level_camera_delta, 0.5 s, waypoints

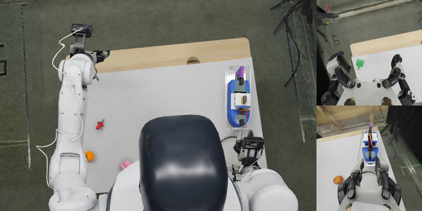R 330 1493 143, -2 36 93, 99 10 -2, 33. L -251 1426 445, 4 83 56, 100 0 -7, 120. Camera 1625, 0 99 16, 100 0 0

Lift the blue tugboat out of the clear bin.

R498514499501501500499
